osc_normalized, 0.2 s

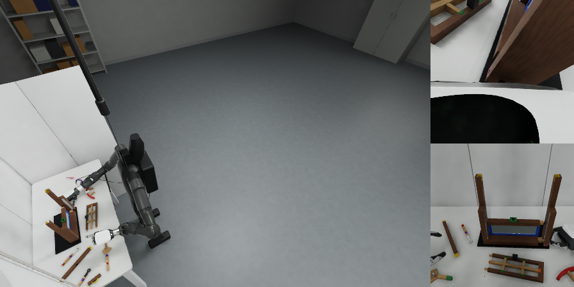R 548 -167 24, 14 81 -58, 89 14 42, 0, tips -55 143 168, -51 164 163, -41 122 106, -58 127 97, -85 124 93. L 404 266 170, 66 -61 -44, 69 26 67, 53, tips -5 115 188, -5 189 182, 5 124 115, 24 130 113, 45 130 116. Camera -29 1224 1692, -37 -59 -72, -84 53 0

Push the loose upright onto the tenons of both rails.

[0.003, 0.038, 0.000, 0.000, 0.000, 0.000, 1.00, 0.000, 0.000, 0.000, 0.000, 0.000, 0.000, 0.000, 0.000, 0.000, 0.000, 0.000, 0.000, 0.000, 0.000, 0.000, 0.000, 0.000, 0.000, 0.000, 0.000, 0.000, -0.06, 0.000, 0.000, 0.000, 0.000, 0.000, 0.000, 0.000, 0.000, 0.000, 0.000, 0.000, 0.000, 0.000, 0.000, 0.000]
